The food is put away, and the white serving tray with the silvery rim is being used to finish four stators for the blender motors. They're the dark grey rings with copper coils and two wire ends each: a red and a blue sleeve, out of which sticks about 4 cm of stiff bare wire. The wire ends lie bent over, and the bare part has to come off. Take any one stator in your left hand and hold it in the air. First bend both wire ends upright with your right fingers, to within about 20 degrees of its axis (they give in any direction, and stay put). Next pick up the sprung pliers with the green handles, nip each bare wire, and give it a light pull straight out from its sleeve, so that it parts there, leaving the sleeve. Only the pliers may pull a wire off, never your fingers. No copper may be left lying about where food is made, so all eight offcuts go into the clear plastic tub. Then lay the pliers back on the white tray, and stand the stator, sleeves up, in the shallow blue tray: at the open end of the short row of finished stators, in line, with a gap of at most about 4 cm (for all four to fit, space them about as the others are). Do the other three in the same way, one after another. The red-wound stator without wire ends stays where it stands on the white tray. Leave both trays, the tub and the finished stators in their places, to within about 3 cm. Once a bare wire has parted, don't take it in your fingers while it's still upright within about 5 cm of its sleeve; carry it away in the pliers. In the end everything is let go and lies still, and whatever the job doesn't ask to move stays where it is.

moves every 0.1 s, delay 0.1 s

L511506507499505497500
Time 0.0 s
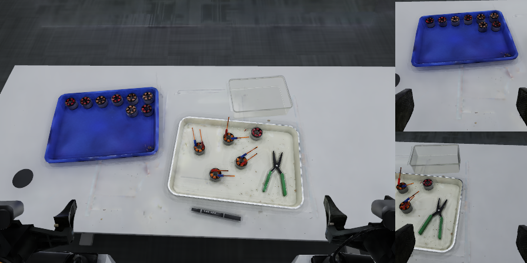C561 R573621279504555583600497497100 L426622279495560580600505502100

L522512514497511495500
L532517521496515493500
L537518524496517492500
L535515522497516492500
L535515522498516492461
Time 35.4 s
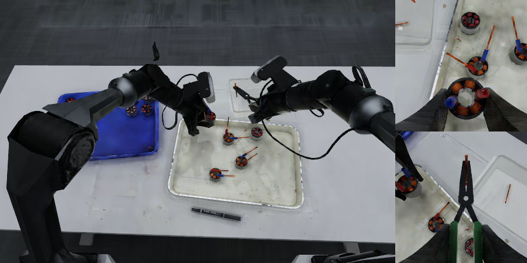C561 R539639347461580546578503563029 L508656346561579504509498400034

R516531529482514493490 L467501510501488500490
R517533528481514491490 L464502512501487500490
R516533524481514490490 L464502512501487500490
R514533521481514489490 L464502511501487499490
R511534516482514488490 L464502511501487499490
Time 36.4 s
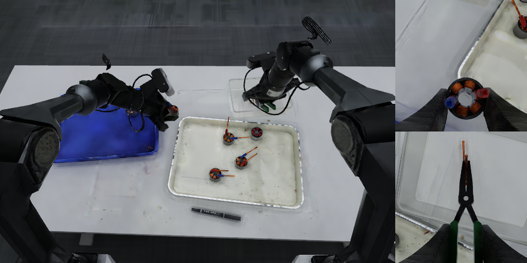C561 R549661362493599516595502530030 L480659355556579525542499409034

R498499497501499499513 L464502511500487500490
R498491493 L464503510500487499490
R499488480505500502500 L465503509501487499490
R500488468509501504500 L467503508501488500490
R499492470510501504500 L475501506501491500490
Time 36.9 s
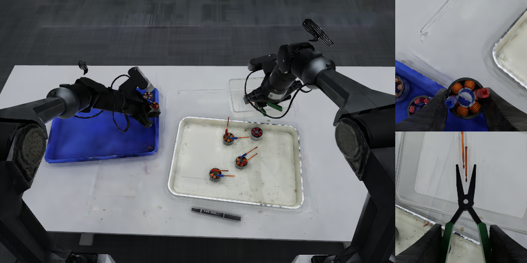C561 R550659358494598517595501530046 L466660359551579535558499418034

R498496471512501505500 L478501506501492500490
R497498468514501506500 L479501505500493500490
R498499463515501506500 L477501505500492500490
R497499474513500505500 L482501503500494500490
R498499474514500504500 L481502504500493500490
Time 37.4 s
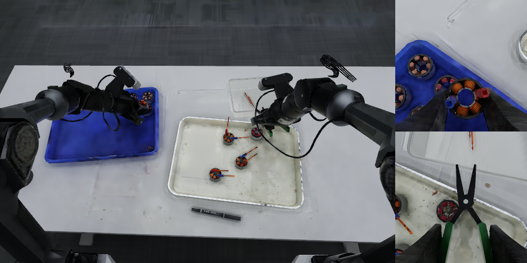C561 R552658342489595531596503527046 L457661362547578541566499425034

R499499471516501505500 L479503504500492500490
R500499466517502505500 L477503505500492500490
R500502465519502504500 L476504505500492500490
R500503465520503504500 L476505505500492500490
R500503469519502503500 L479506504499493500490
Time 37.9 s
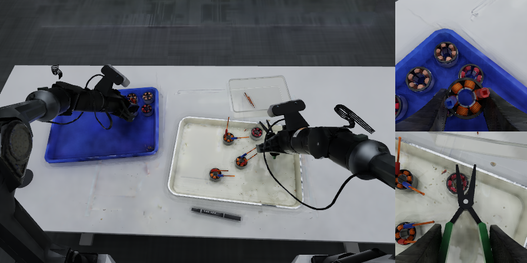C561 R552658329485587547597503525046 L449661364543578545573500431034

R499508472516503503500 L479507503499492500490
R498513473513503503500 L478507503499492500490
R495522480509504502500 L478507504499492500490
R493529488506505500500 L478508504499492500490
R492536495503506499500 L481509503499493500490
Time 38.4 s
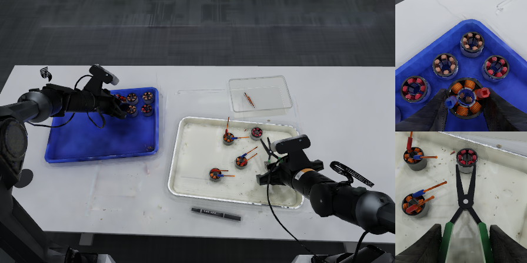C561 R551664314484577562597502523046 L440662367538578550580500440034

R494541498502506498500 L483508503499493500490
R498534499501505498500 L485508503499494500490
R500525500502503499500 L487508502499495500490
R501513500 L489509502499496499490
R501506499 L490509502
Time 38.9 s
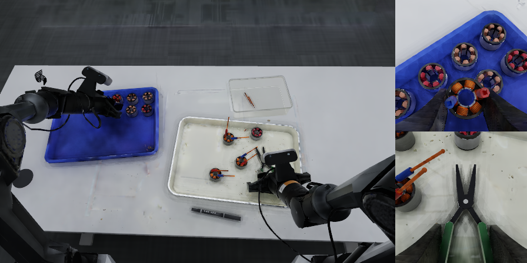C561 R549677314490577563599500516046 L435664368534578552584500446034

R501503498501498499522 L493507501
R501503497500498498522 L496504501
R502503497500498498511 L498501501
R502503497
R502502498
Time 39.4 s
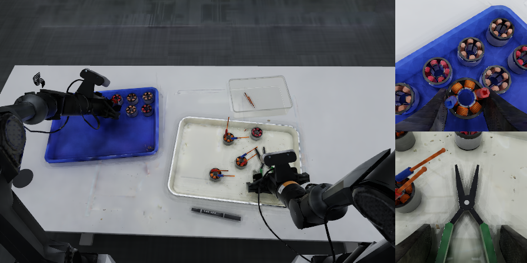C561 R549678314489576564599500516067 L433666368533578552585499448034

R501501498
R500491496501497501500
R500481493501495503500
R500474491503491503500
R502475489503489502500
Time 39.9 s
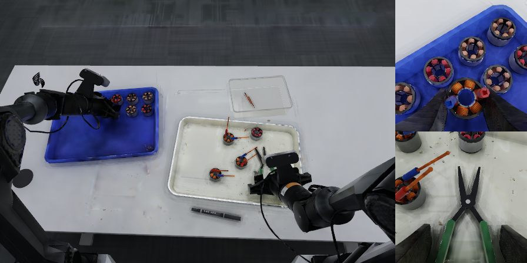C561 R548676313487575565598501519067 L433667369533578552585499448034

R502479489503489500500
R501486492502492500500
R501489493501493499500
R502490494501495499500
R502490494501496499500
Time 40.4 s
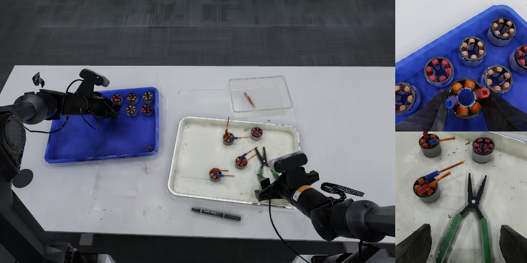C561 R549667309476572566595502532067 L432667369533578553585499448034

R502491494501496499500
R502491495501496499500
R503491495501496499500
R503492495501497499500
R502495496
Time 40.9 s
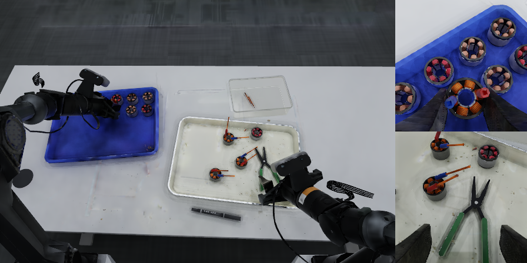C561 R549664307472570566592500539067 L432667369533578553585499448034

R502497498
R502498500
R502498500
R502499500
R502498501
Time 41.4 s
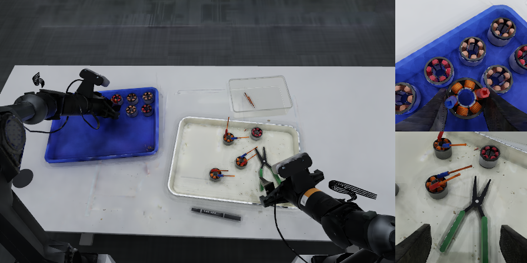C561 R549663307472570566592499540067 L432667369533578553585499448034

hold
hold
hold
hold
hold
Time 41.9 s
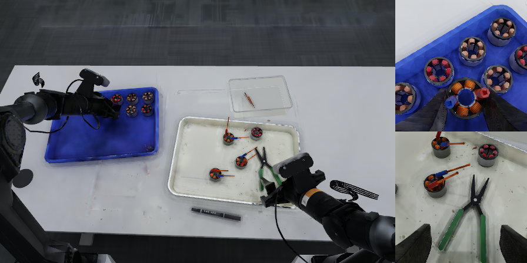C561 R549663306473571565592499539067 L432667369533578553585499448034

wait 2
L500508500
L499516500
L498523499
L498525498
L498523497
L499519496
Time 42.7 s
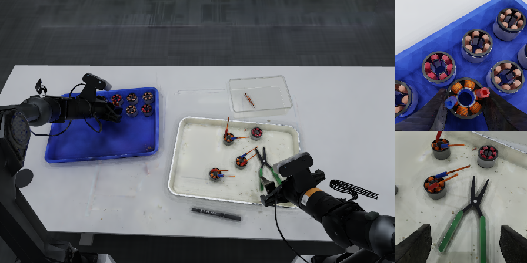C561 R549663307473570566592499539067 L432673369533578553585499448034

L500512496
L500507496
L501504496499500501514
L501504496499500501510
L501503496499500501508
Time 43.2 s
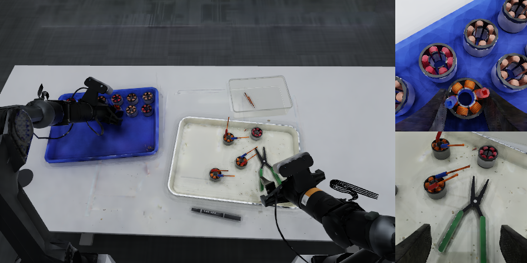C561 R549663307473570566592499539067 L432676369533578553585500448039

L502502497
L502501498
hold
L497487494
L493475488501500500500
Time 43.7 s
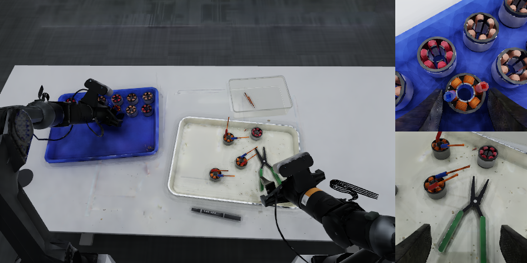C561 R549663307473570566592499539067 L431677368532579553586500448043

L493461481502501500500
L492454476
L502459475501502498500
L511467475
L525480477499503498517
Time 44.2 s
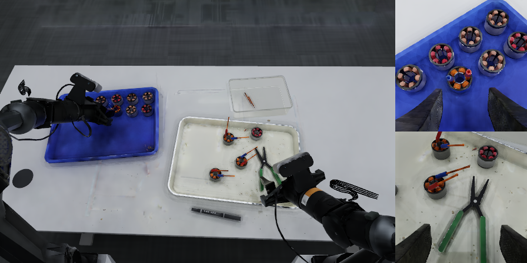C561 R549663307473570566592499539067 L429662361532577555585503448043

L535488478498503499517
L529494485498503499510
L530499489498502501500
L533503491498502501500
L539505490498502502500
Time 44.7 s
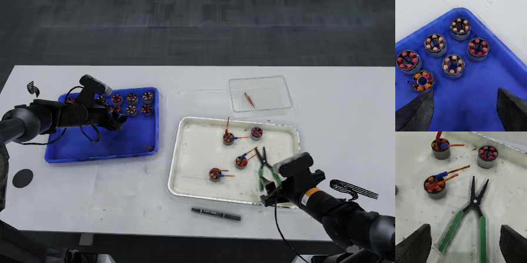C561 R549663307473570566592499539067 L441657354535578552583500444060

L529503492
L529503493498500501500
L533503493498500501500
L539505491498500502500
L529503493
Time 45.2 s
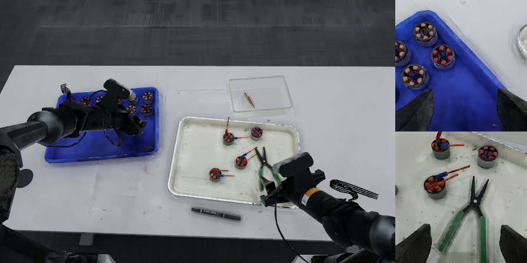C561 R549663307473570566592499539067 L455660350535580549582500442060

L528503493500500502500
L532504493500500503500
L538505491
L529504494
L529505495502500502500
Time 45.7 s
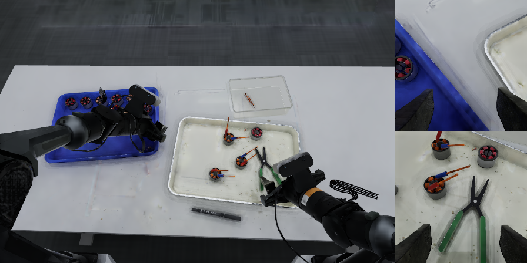C561 R549663307473570566592499539067 L468661347534581548581501441060

L533506495
L539506494503499501500
L529504496
L530503498504500499500
L535503498505500498500
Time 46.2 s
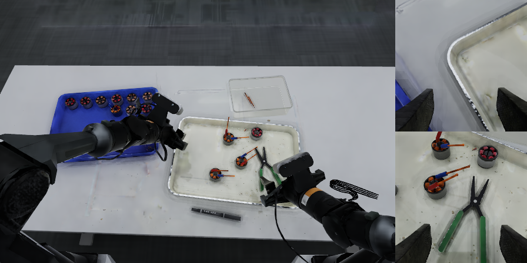C561 R549663307473570566592499539067 L483664342533581548580503441060

L542504496506501497500
L532502498505500497500
L532502499504500496500
L536502498505502495500
L543503496505504494500
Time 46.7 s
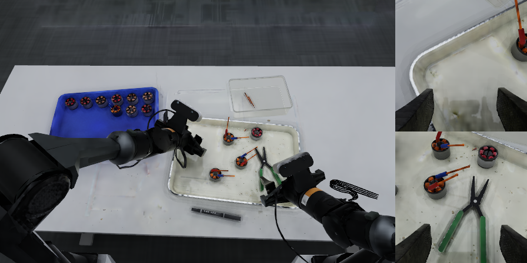C561 R549663307473570566592499539067 L496666339535578551580504440060

L533501497504503495500
L531501499504503495500
L529501500503502496500
L529502500503502496500
L526501500503502496500
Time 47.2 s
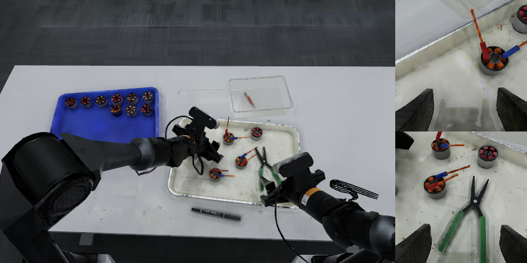C561 R549663307472570566592499539067 L508669337541575552577502436060

L522501501503501496500
L516499503502501497500
L514499503502501498500
L513500504502501498500
L513501503
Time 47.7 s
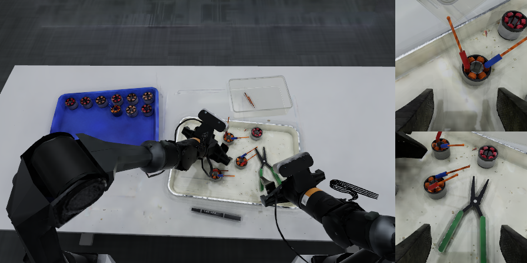C561 R549663307472570566592499539067 L514670336544574552576500435060

L513501503
L513501504502501498500
L512500504502501498500
L509499504502501498500
L507498503502501498500
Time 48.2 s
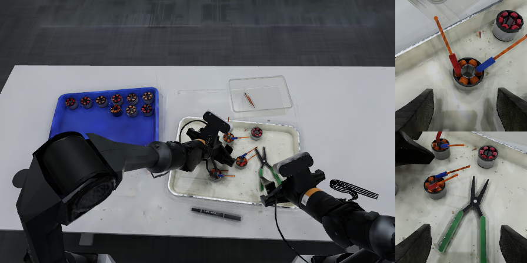C561 R549663307472570566592499539067 L517672336544574551576500435060

L506497504
L505496504
L505497504
L505497504
L504497503
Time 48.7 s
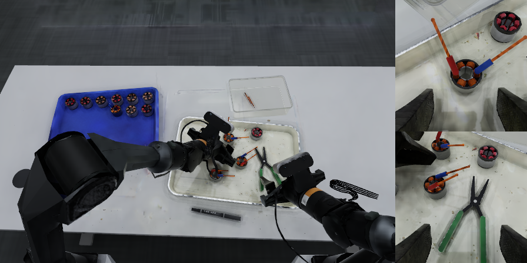C561 R549663307472570566592499539067 L518672336545573551575499434060

L502498502
hold
hold
hold
hold
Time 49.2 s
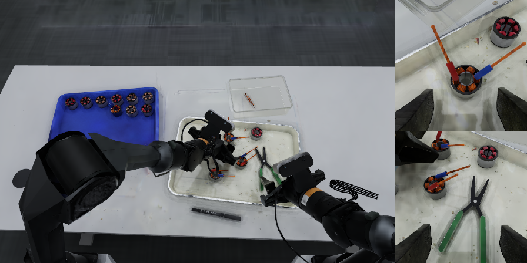C561 R549663307472570566592499539067 L518672337546572552575500434060

L506506505
L511513511
L513516513
L511516512
L506509508
L502504505
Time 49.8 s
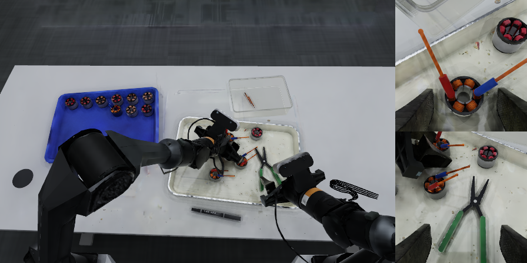C561 R549663307472570566592499539067 L523677340546572552575500434060

L500500503501499501460
L499500502501499501460
L499500501501500501460
L499500500500500500468
L499500500500500500468
